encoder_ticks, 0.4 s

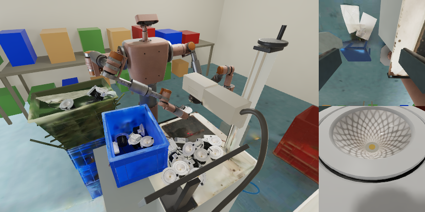R joints 3 98 -34 -71 -14 -26 103, 405 103 118, -18 74 -65, 97 23 -1, 57. L joints -120 -86 102 -111 -14 140 -21, 449 415 127, -2 1 -100, 2 -100 -1, 78. Camera 1096 -474 797, -73 39 -56, 47 88 0
2087,3164,1662,1238,1884,1750,3218,57,686,1069,3209,786,1888,3639,1811,78

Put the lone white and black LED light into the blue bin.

2224,3062,1651,1128,1861,1680,3260,16,686,1069,3209,786,1888,3639,1811,78
